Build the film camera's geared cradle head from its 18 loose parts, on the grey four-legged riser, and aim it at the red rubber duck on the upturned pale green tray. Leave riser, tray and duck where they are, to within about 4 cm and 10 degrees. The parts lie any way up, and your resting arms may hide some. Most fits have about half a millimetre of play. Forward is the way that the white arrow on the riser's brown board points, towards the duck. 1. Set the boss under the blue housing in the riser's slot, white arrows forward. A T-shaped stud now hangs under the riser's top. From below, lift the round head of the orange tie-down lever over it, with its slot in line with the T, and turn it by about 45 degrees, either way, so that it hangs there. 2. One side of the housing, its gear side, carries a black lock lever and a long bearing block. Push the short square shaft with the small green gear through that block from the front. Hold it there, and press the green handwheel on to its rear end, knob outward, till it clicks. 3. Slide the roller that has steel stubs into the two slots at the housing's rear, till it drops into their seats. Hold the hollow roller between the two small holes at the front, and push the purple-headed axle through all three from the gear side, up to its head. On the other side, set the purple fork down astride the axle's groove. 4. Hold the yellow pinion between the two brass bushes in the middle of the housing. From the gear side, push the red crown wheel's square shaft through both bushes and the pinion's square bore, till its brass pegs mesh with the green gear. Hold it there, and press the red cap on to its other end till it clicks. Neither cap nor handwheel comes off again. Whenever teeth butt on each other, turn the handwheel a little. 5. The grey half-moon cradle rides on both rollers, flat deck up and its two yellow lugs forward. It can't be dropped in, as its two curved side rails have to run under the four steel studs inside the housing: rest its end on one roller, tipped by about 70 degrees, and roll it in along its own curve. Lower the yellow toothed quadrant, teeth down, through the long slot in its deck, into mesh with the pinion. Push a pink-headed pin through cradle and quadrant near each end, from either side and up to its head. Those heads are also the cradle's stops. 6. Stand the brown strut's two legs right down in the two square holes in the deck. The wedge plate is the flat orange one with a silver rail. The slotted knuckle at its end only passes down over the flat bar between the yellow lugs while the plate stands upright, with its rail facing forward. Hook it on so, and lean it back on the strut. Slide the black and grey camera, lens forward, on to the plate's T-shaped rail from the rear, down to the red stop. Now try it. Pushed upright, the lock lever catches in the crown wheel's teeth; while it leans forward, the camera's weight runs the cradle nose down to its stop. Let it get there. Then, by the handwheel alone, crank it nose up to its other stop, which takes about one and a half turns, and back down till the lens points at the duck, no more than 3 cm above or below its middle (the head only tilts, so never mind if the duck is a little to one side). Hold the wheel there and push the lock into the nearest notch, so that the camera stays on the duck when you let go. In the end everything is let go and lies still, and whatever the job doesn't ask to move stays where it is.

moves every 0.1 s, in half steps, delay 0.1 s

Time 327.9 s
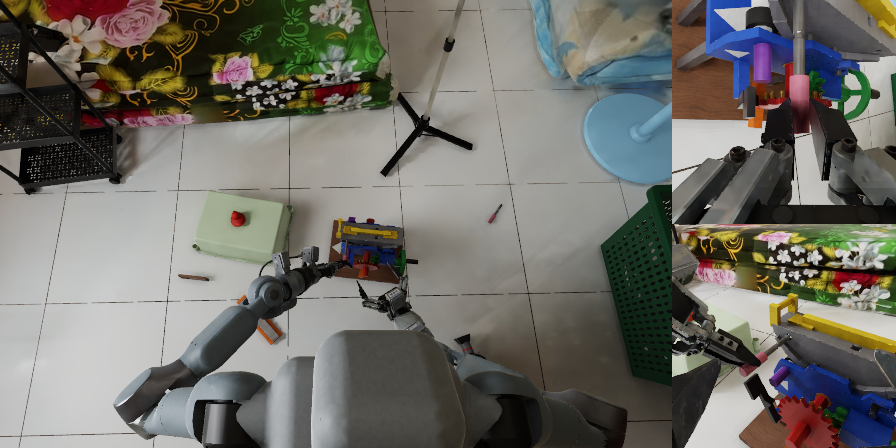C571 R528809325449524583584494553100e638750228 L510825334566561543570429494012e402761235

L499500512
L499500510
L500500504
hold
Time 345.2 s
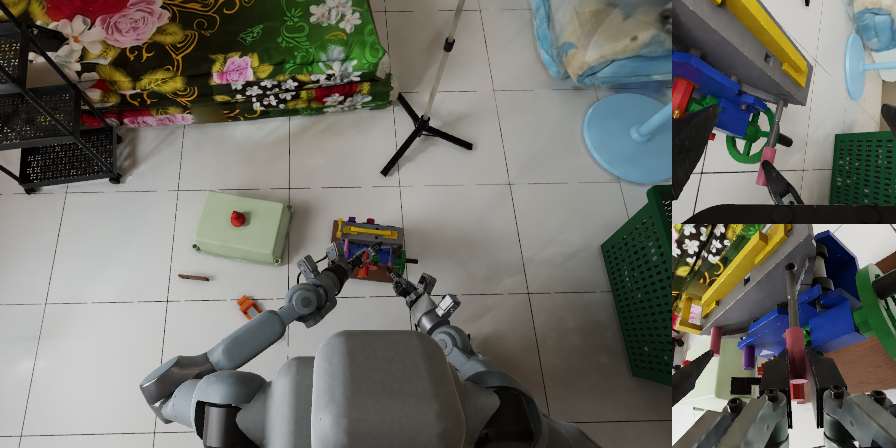C571 R543827330457548576570571495011e628755209 L529810341561552560554417517100e411768242

R503500508
R503500510
R503500510
R503498514
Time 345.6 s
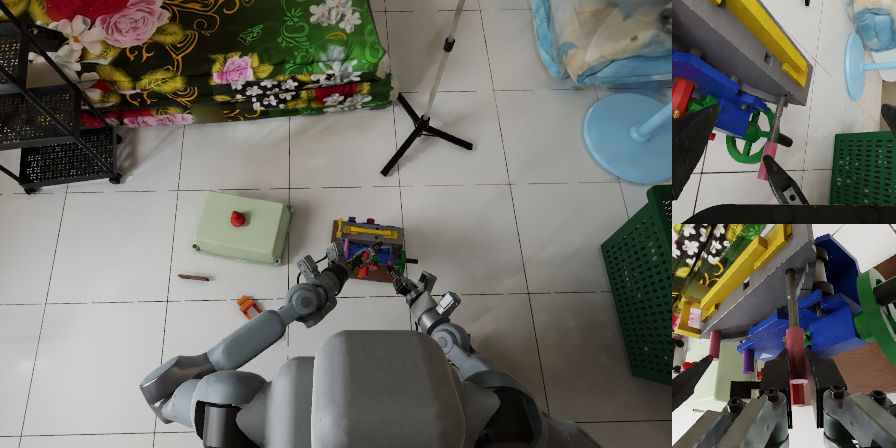C571 R543827331457548576570571495011e628755210 L529810341561552560554417517100e411768242

R503498514
R501498510
R502498504
hold
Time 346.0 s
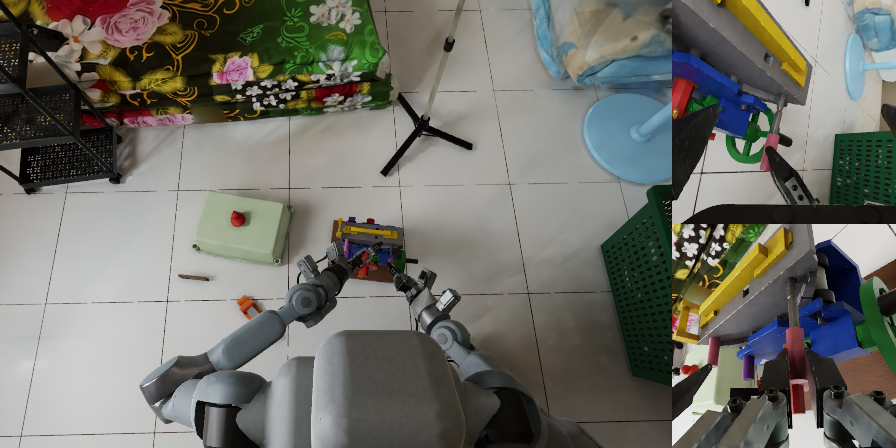C571 R543827333457548576570571495011e628756211 L529810341561552560554417517100e411768242

hold
R501498508
R503498514
R503498514
R501498512
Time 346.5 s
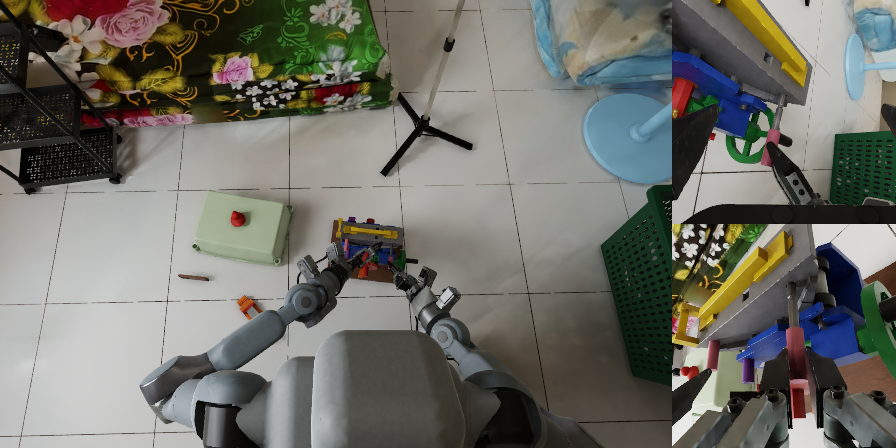C571 R543827335457548576570571495011e627757211 L529810341561552560554417517100e411768242

R501500512
R501500512
R501498510
R500498506
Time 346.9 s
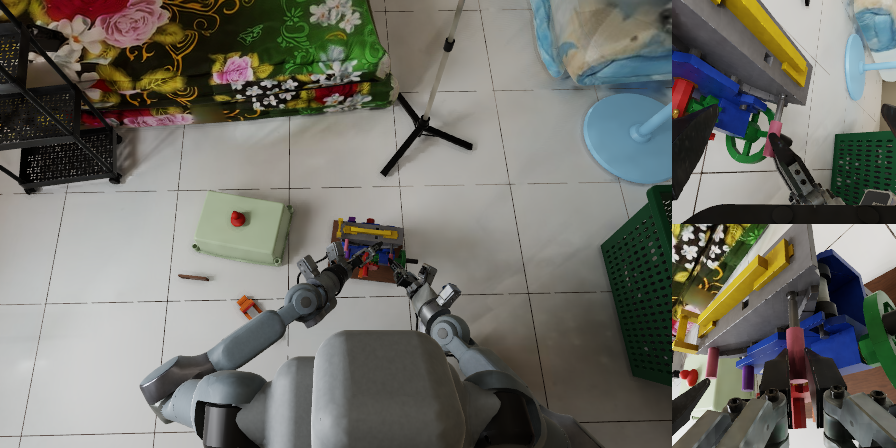C571 R544827337457548576570571495011e627758212 L529810341561552560554417517100e411768242

hold
hold
hold
R501498508
R501498512
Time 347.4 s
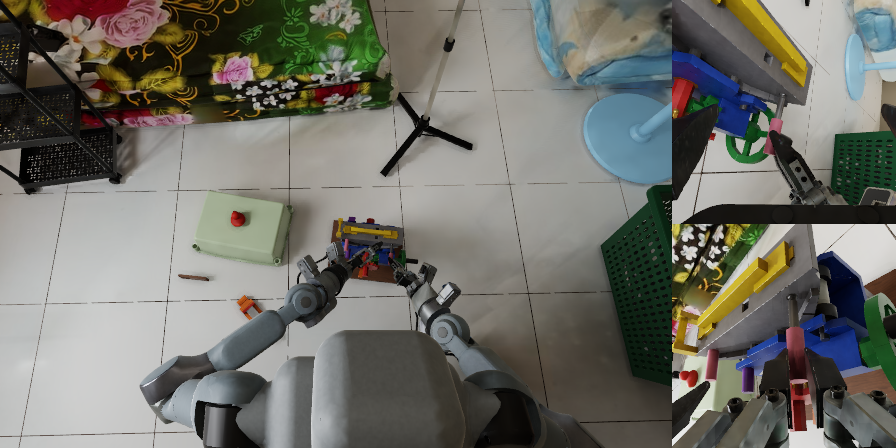C571 R544827338457548576570571495011e627758213 L529810341561552560554417517100e411768242

R503498514
R503498514
R503498516
R503498514
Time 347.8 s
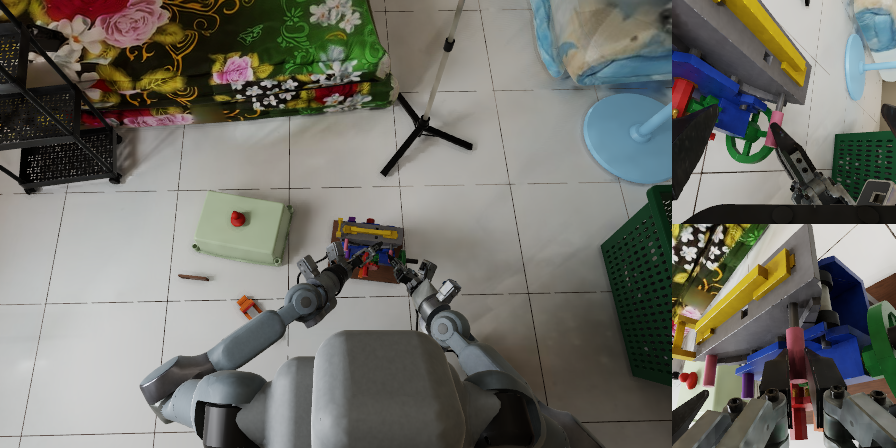C571 R544827340457548576570571495011e627759214 L529810341561552560554417517100e411768242

R503498510
R502498506
R502498504
R502498504
